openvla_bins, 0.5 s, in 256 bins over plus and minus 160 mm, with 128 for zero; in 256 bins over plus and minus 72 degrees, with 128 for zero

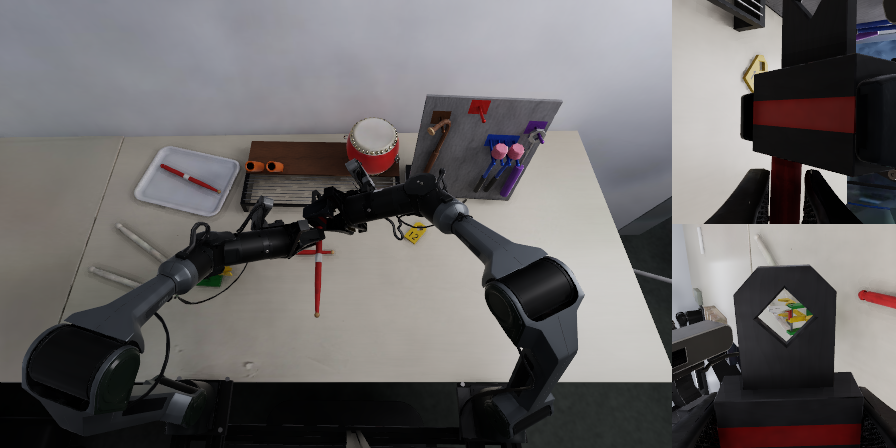R -39 -12 736, -90 20 40, 45 41 80, 56. L -39 26 732, 83 -11 54, 47 -38 -80, 14. Camera 850, -2 -45 -89

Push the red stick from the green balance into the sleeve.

128 128 128 166 120 111 38 127 128 128 128 128 128 59
